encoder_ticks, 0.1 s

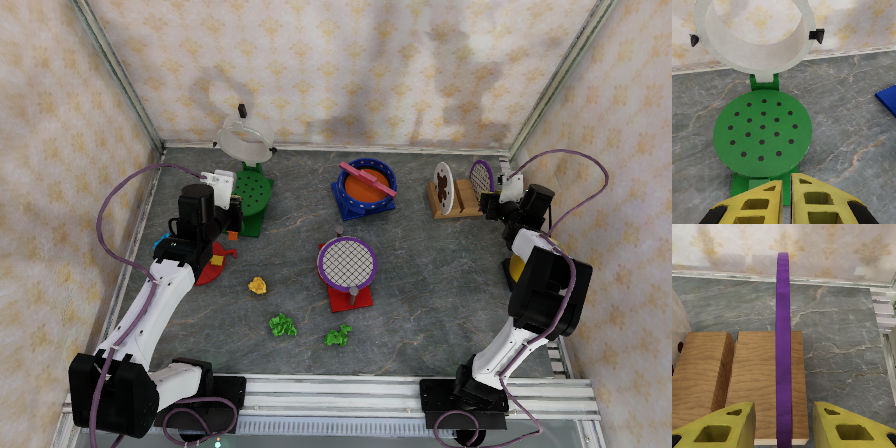R joints -22 108 63 13 -24 -15, 501 -426 115, 86 10 -49, 12 -99 0, 24. L joints -5 71 55 -15 -1 3, 394 243 227, 84 -12 -53, -15 -99 -1, 0. Camera -108 11 995, 50 -1 -87, 1 -100 2
1801,3282,2764,2194,1772,1878,24,1993,2857,2672,1876,2039,2078,0

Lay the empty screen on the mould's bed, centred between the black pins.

1801,3284,2764,2193,1769,1876,21,1993,2858,2673,1872,2041,2079,0
